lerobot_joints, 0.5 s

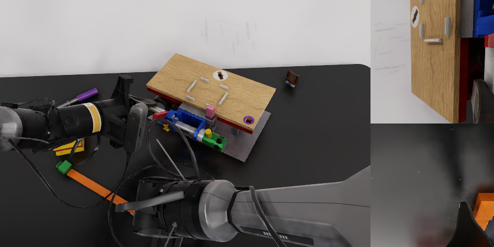R joints 67 118 -79 -27 54 -78, 232 34 22, 33 -11 -94, 31 95 -1, 33. L joints -12 110 -53 64 -36 46, 433 104 98, 60 -65 -47, -42 25 -87, 11. Camera 14 19 567, 62 2 -78, -1 -100 -3
{"right_j1.pos": 67.3, "right_j2.pos": 117.8, "right_j3.pos": -78.5, "right_j4.pos": -26.9, "right_j5.pos": 53.6, "right_j6.pos": -77.6, "right_grip.pos": 33, "left_j1.pos": -11.8, "left_j2.pos": 110.0, "left_j3.pos": -53.2, "left_j4.pos": 63.5, "left_j5.pos": -36.2, "left_j6.pos": 45.6, "left_grip.pos": 11}

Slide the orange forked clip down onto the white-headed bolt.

{"right_j1.pos": 66.7, "right_j2.pos": 117.8, "right_j3.pos": -77.1, "right_j4.pos": -27.1, "right_j5.pos": 51.5, "right_j6.pos": -76.2, "right_grip.pos": 34, "left_j1.pos": -12.4, "left_j2.pos": 110.1, "left_j3.pos": -53.1, "left_j4.pos": 63.7, "left_j5.pos": -37.1, "left_j6.pos": 45.6, "left_grip.pos": 0}
